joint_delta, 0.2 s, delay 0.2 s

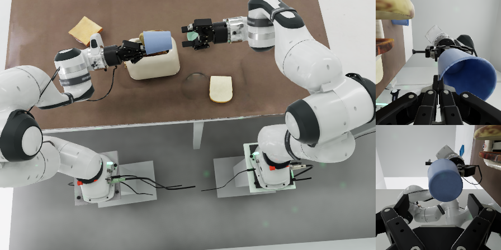R joints -7 -15 20 -143 100 94 -39, 387 -33 305, -7 100 1, -1 1 -100, 88. L joints -27 -17 14 -155 -101 99 49, 382 94 254, 8 -99 8, 1 8 100, 3. Camera -178 -26 1145, 27 -1 -96, -7 -100 -1

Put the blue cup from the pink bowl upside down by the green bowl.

R500500500500500500500499 L497492503501500499501497
